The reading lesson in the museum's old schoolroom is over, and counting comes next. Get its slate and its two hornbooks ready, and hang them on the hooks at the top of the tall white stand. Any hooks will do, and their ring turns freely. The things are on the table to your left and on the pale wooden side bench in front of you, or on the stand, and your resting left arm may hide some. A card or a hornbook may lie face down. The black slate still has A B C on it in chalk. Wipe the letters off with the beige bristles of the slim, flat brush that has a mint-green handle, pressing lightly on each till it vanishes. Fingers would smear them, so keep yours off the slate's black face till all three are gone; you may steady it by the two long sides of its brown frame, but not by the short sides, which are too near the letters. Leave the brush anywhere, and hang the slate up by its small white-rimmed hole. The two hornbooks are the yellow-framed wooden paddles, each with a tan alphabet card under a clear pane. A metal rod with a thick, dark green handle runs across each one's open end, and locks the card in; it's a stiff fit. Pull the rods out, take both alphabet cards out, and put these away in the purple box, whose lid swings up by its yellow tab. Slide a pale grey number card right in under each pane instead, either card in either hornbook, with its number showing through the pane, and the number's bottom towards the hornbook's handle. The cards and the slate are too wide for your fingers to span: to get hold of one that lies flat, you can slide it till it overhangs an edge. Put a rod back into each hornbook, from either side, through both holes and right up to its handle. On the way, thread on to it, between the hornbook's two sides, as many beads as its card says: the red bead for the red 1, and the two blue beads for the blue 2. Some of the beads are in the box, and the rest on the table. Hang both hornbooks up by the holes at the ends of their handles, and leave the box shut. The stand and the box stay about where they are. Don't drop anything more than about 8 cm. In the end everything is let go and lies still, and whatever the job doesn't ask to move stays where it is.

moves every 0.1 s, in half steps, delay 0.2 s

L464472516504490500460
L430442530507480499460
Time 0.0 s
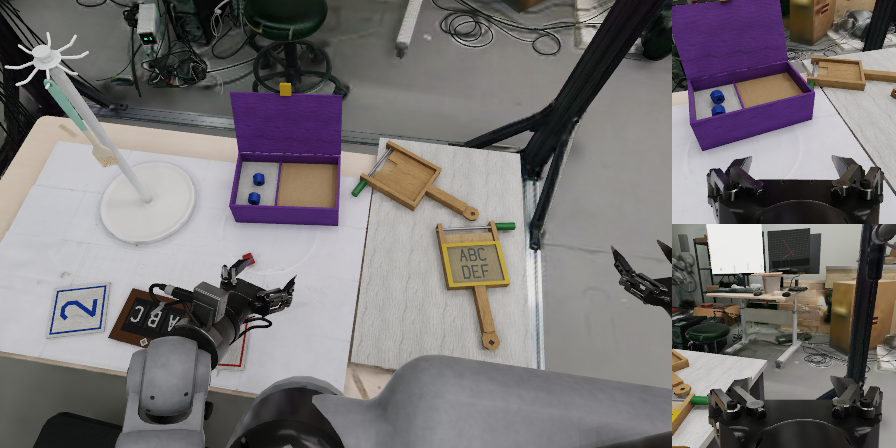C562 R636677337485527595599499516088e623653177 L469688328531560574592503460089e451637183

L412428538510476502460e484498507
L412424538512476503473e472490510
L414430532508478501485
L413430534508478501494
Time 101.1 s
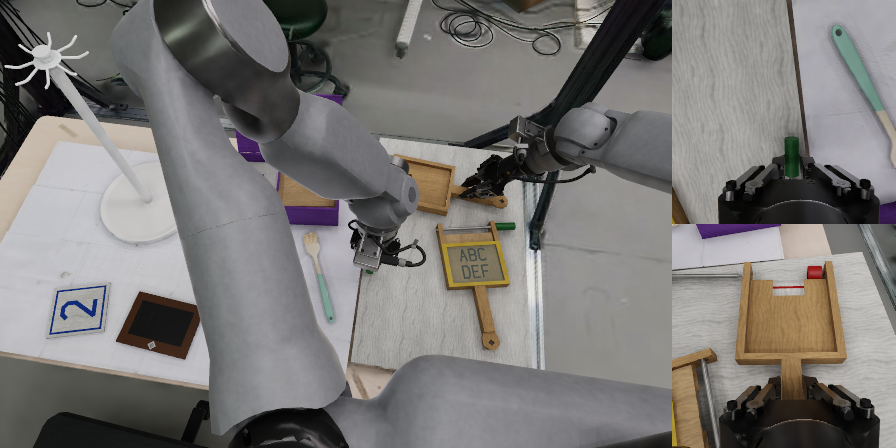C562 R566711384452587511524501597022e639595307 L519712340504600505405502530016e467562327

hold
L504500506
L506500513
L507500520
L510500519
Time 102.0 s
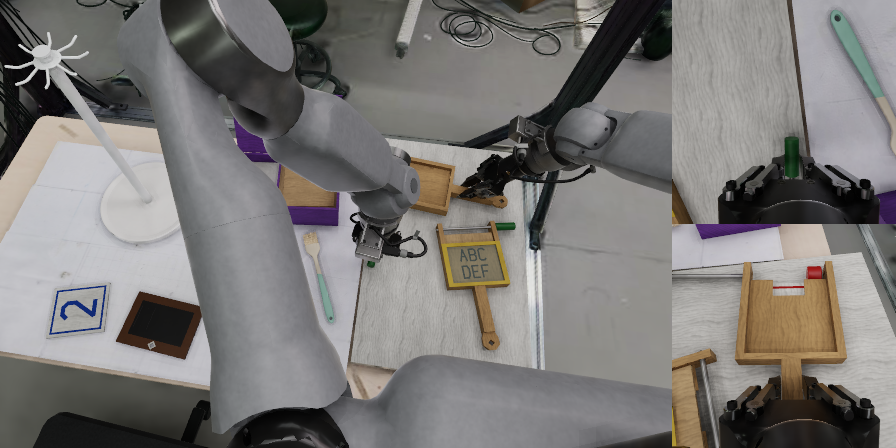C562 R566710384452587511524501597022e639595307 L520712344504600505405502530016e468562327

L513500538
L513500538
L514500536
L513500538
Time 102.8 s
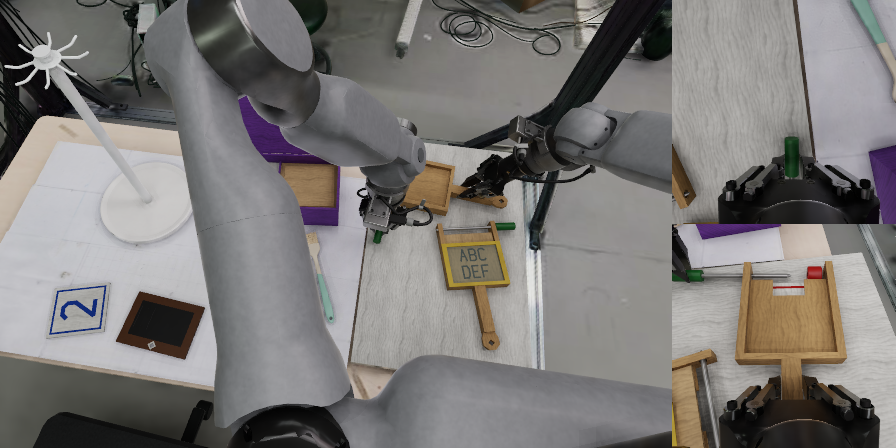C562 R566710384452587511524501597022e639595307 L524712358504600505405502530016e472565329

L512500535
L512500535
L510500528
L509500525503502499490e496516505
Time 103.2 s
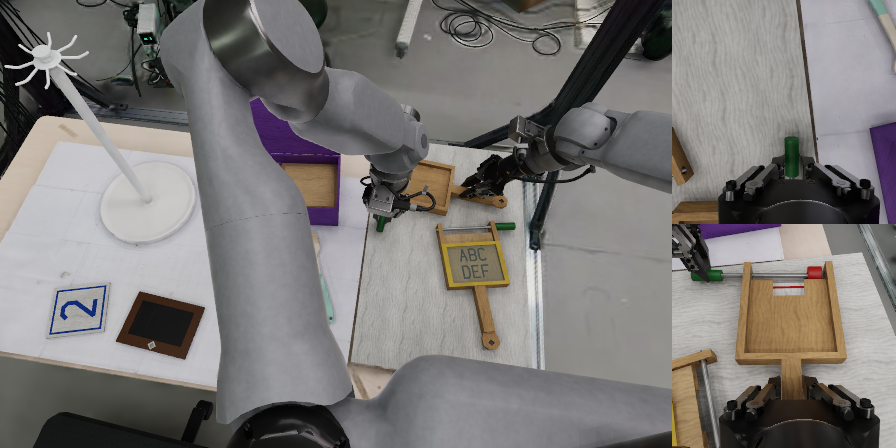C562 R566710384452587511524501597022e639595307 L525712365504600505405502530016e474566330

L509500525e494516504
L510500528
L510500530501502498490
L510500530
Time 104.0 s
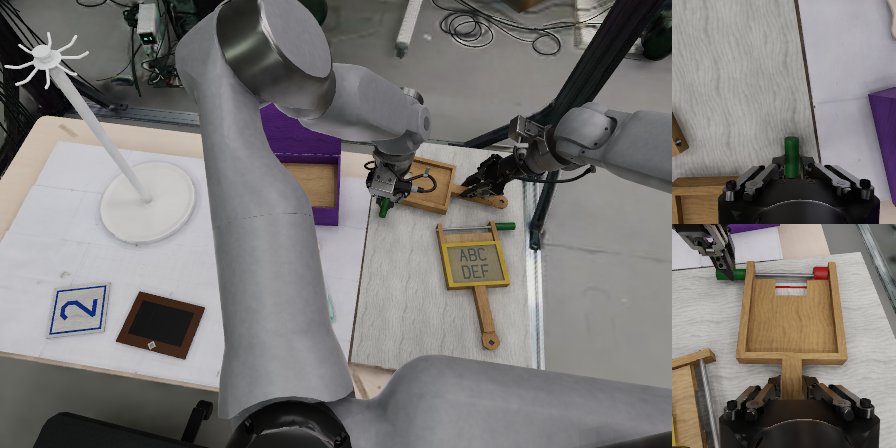C562 R566710384452587511524501597022e639595307 L528713374504600505406502533016e476570332

R497500497 L506498513
R497500497 L504498506
R497500497 L504498501
R497500497 L503498497e486504499
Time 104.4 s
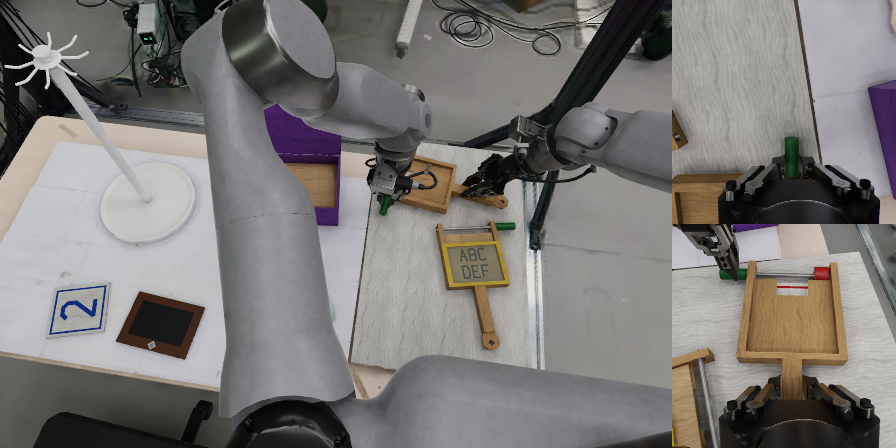C562 R566710384452587511525501597023e639595306 L528713375504600505406502533016e477571332

R497498497 L502498494501498498490e484504498
L503498493
L503498493501498498490
L504498495
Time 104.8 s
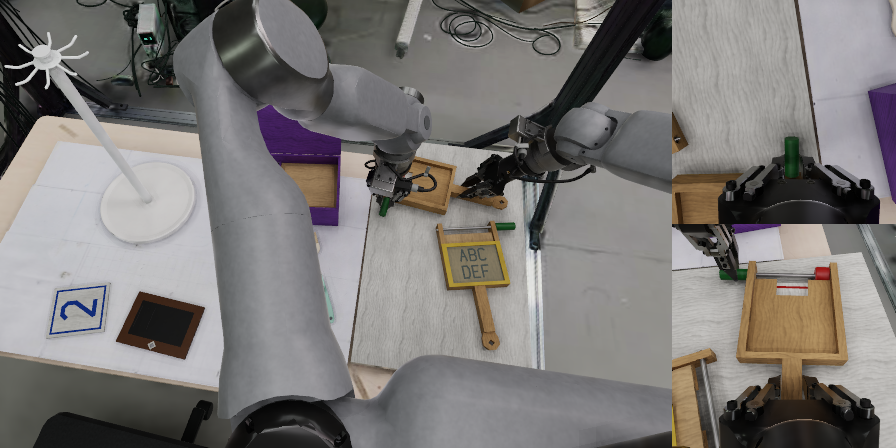C562 R566710384452587511524501597023e639595306 L528713374504600505406502533016e475571332

L505498498
L504498500
L504498500
L504498500
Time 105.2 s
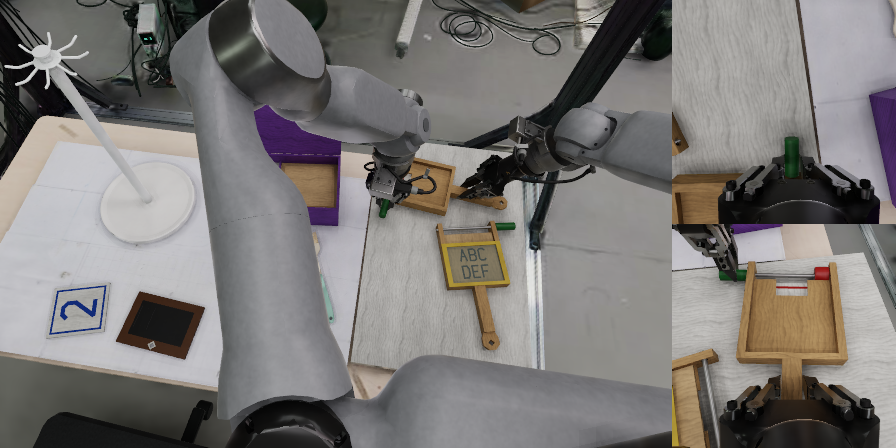C562 R566710383452587510524502597022e639595306 L528713373504600506405502532016e475571332

L504498500
L504498500
hold
hold
L503500499500500500520
L501500498500500500520
L500500500500500500516
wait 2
L496502500
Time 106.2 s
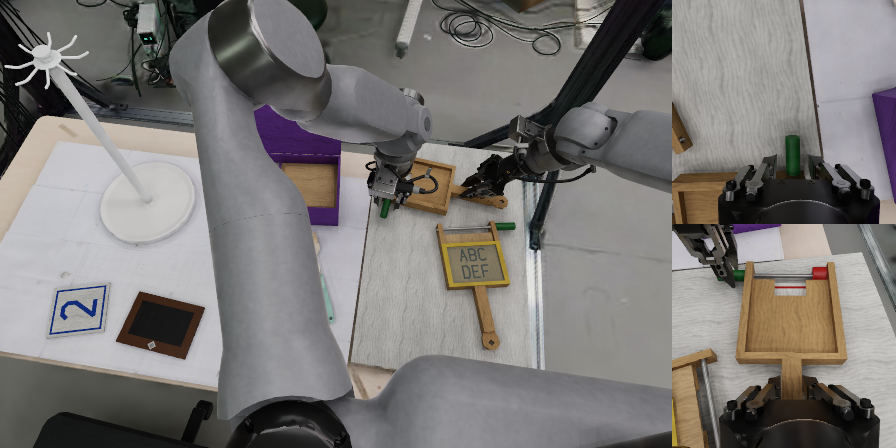C562 R566710384452587511524501597022e639595306 L528712373505600506405503532033e474570332

L496502500
R500504500 L498472499499498502500
R500508500502500501490 L500442500499496502500
R499510497504500501490 L502426505500496500500
R500508496 L499452502
R500506494500500500521 L511470504498484499512
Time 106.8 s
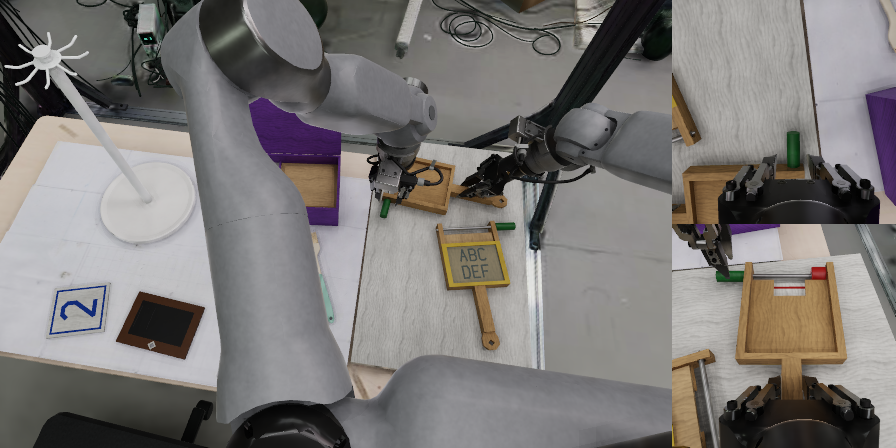C562 R566711384451586512524500597022e640595306 L529705373504600505405502530034e474567330

R501504496500500500521 L525474501496468499512
R501504496500498500517 L535478514498464499508
R501504496500500500505 L533488515496464499500
R516480491498502499500 L525500512496468499500
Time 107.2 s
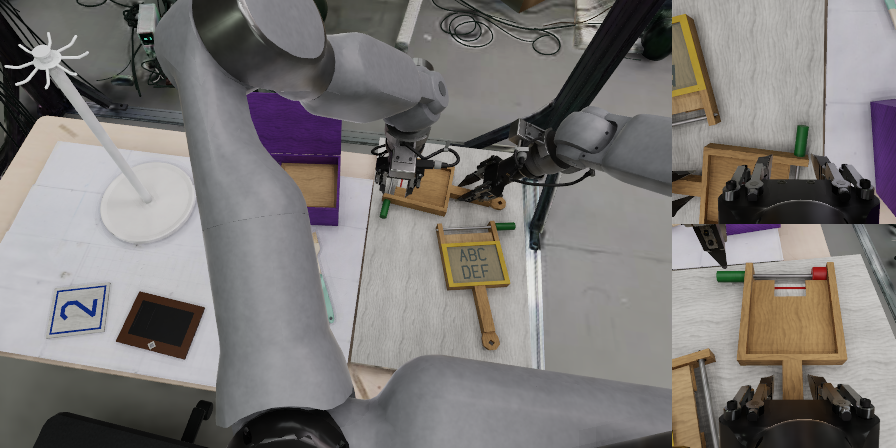C562 R566711384451586513524499597039e641595306 L532698373505600504401504514044e475562329

R528454483498504499500 L520506510498474499500
R536436486498506499500 L519506507498478499500e500526511
R519458486 L513504505497486501500e492526510
R505466476496516499500 L520506504496478499500
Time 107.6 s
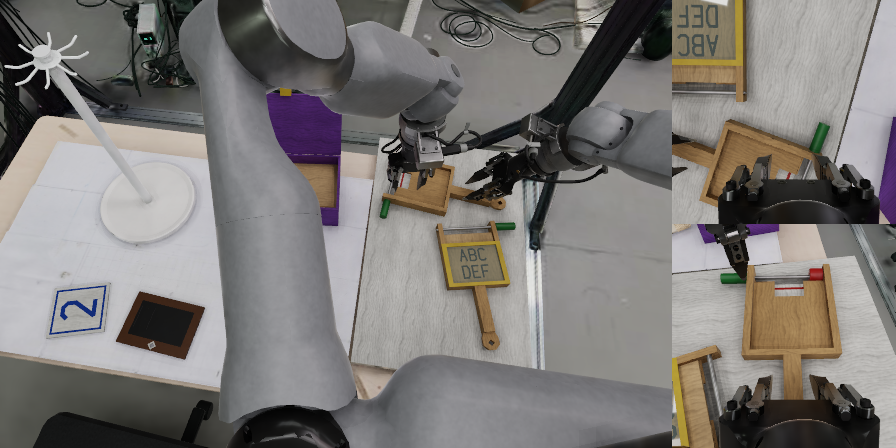C562 R570705382451586513526500597042e644592303 L538696376505600503400505492045e479564330

R503464460492532499500e548484457 L529506507496466499500
R493460454491536501500e546488454 L533506509494464498500
R482468454491534501500 L535506510494464498500
R479472455489532500500 L530506512496462499500e508536512
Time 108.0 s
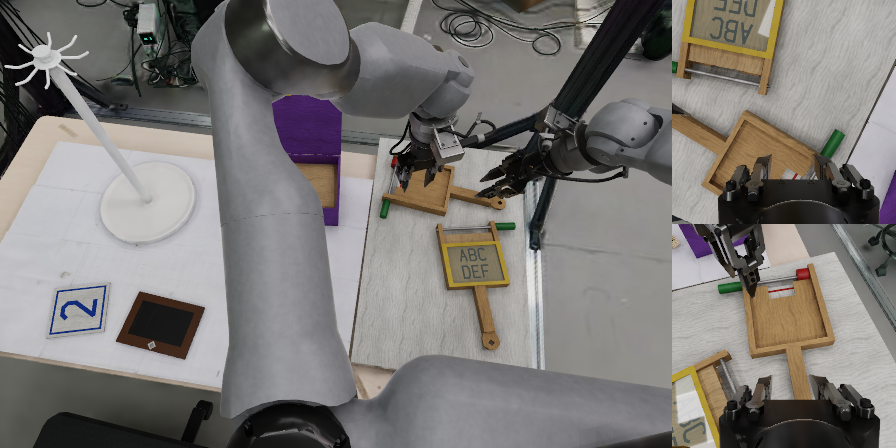C562 R573697378455588518543503590042e652587296 L543697377506600501404506472045e480568332

R485472457491534501500 L533506509496462499500e506538511
R485472457492534499500e512474481 L536506506494462498500
R484474455491534501500e504466489 L535506510494464498500
R488476454492532499500 L535506510494464498500
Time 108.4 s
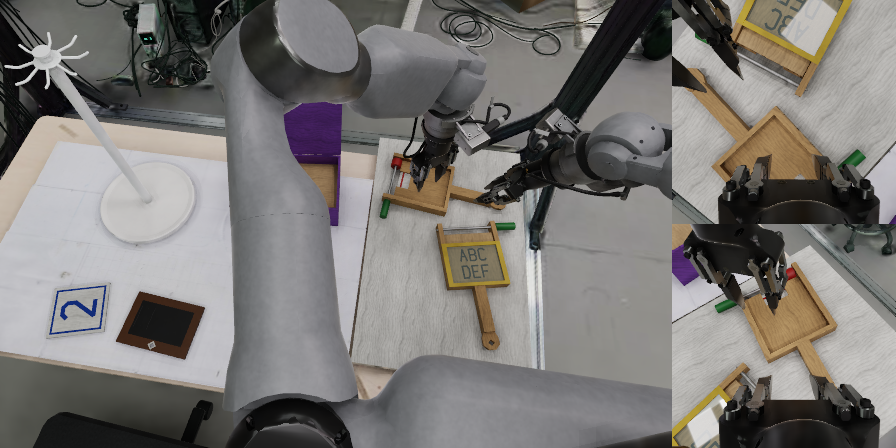C562 R572691371461589524567509574042e657585290 L549697379507600500416506446045e483574334

R491480451491534496500 L530508510494462498500
R489480448493534497500 L533508509494462498500e508538507
R485480447494534500500e492462499 L533508509496464499500e508542507
R489492435494534498500e491464501 L536506508495464496500
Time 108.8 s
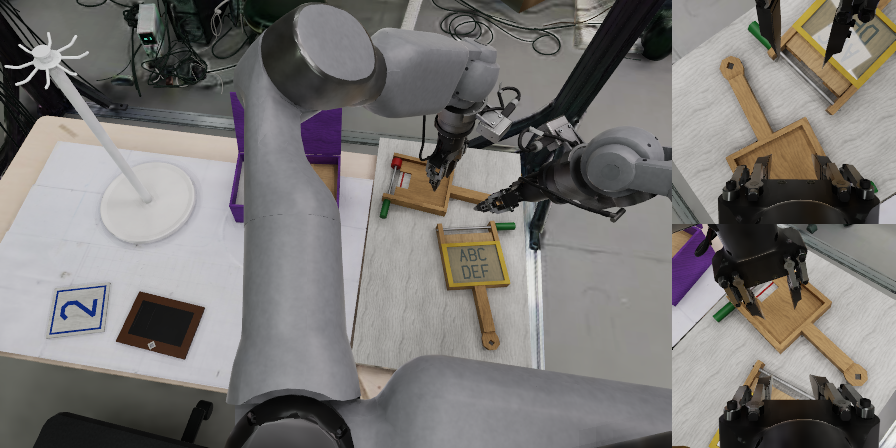C562 R571687363470591528585512552042e658580287 L556698381509600498434504425045e487578335

R494498429496534494500 L536506506494464498500
R494516418498526495500 L529506509496468499500
R494522422500518494500 L526506506496474499500
R496530419498518495500 L521506506496474499500
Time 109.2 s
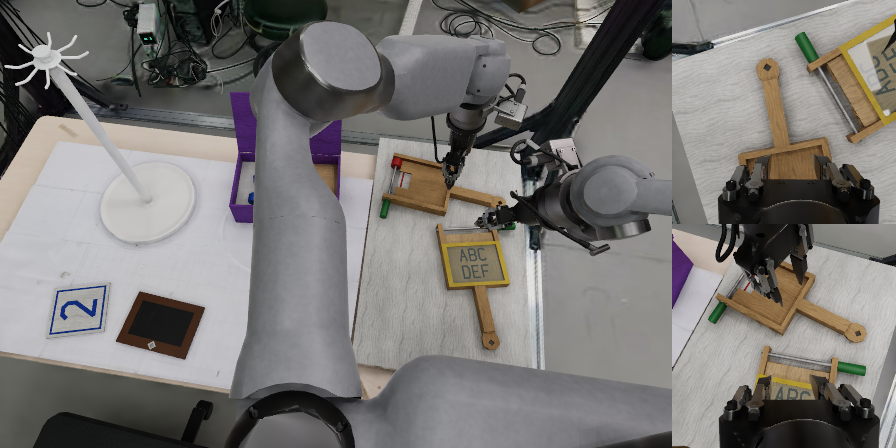C562 R571685351480592533596512526042e658576287 L563698383511599498456503410045e490584336

R496534423501512496500 L514506503498486499500
R499540426502506494500e499544513 L504506500
R500542429503506493500e496550516 L498504499
R495530448 L496504499
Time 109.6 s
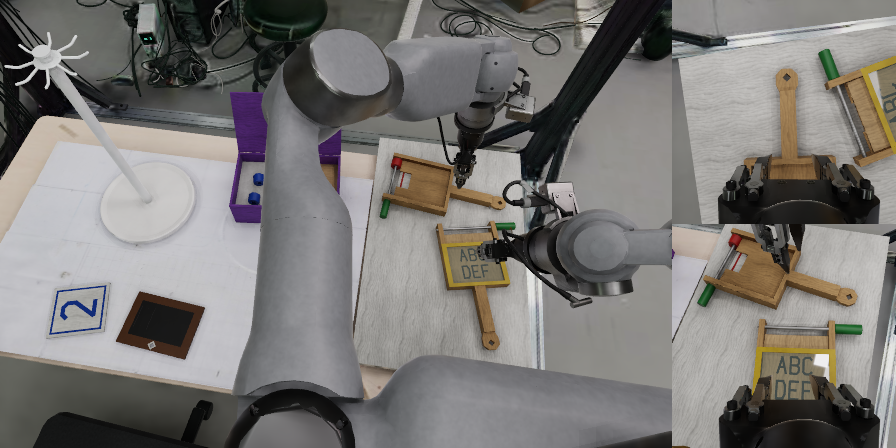C562 R572690338488592537599507514042e657580289 L566698384512599498469502405045e492587336

R495526453499502497500 L496504499
R502522462501504496500 L498504499
R500522461501502496500 L498504499
R500520468 L496504499
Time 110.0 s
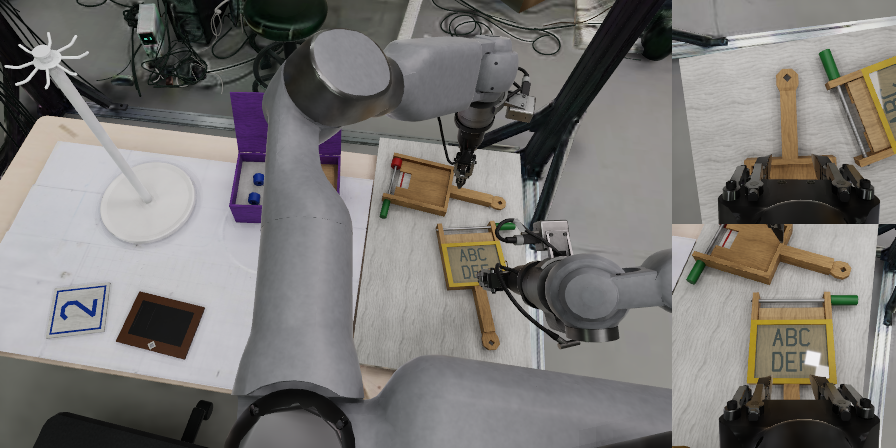C562 R572696328492591540599504510042e656587292 L566698384512599498469502405045e492587336

R500516474501500498500 L496506499
R500512478 L498506499
R499510482 L498504499
R500510485501500498500 L498504499
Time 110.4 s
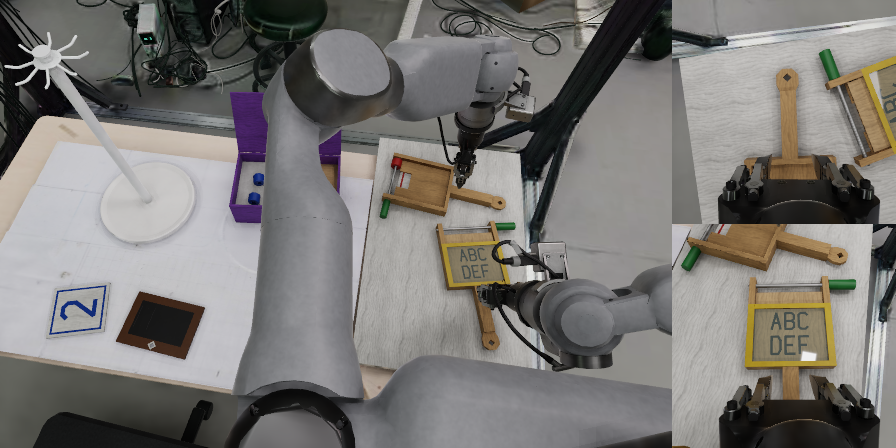C562 R573699323495591542600502508042e654590294 L566698384512599498469502405045e492587336

R501510486 L498504499
R499510482 L498504499
R500508485501502498500 L496504499
R500506489 L496504499
